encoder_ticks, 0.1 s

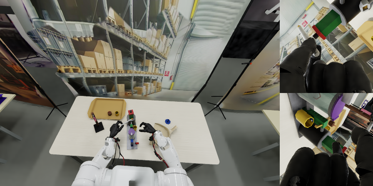R joints -93 -63 72 -108 -13 0 19, 424 -32 199, 1 100 -5, -97 2 25, 34, tips 9 -114 205, 13 -159 198, -3 -123 128, 10 -123 116, 29 -121 107. L joints 110 -62 -72 -115 24 3 27, 437 127 237, 56 -83 2, 83 56 6, 5, tips 10 140 212, 1 149 197, -14 122 126, 0 125 114, 14 123 106. Camera -74 -20 1255, 66 1 -75, 5 -100 3
993,1333,2871,815,1896,2044,2269,34,9,-114,205,13,-159,198,-3,-123,128,10,-123,116,29,-121,107,3305,1341,1226,737,2326,2079,2354,5,10,140,212,1,149,197,-14,122,126,0,125,114,14,123,106

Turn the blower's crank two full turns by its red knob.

969,1357,2848,829,1836,1988,2240,37,10,-115,205,14,-158,198,-3,-123,128,10,-123,116,29,-121,107,3324,1378,1201,716,2323,2130,2312,0,9,140,212,1,149,197,-14,122,126,0,125,114,14,123,106
